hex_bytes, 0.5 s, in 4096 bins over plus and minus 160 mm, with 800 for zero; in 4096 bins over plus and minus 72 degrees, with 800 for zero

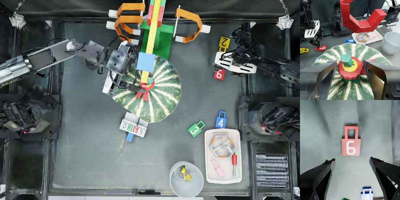R 304 791 188, -1 100 1, 96 1 -27, 61. L -13 582 106, 81 50 -31, -35 -1 -94, 46. Camera 853, 0 100 9, 100 0 0

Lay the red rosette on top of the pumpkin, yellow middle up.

8038067F98008008000198028018048008008006F9
